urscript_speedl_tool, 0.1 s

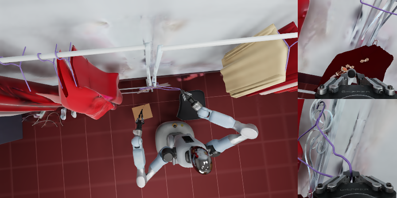R 295 1219 150, -68 9 73, 68 -29 67, 6. L -72 1422 -85, 11 45 89, 95 -30 3, 19. Camera 2154, 1 100 5, 100 -1 0

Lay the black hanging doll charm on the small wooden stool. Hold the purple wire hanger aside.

speedl(in_tool([-0.046, -0.027, 0.037, -0.06, 0.23, 0.08]), a=5) # right
rq_move(255) # right
speedl(in_tool([-0.253, -0.087, 0.081, 0.15, -0.14, 0.44]), a=5) # left
rq_move(224) # left
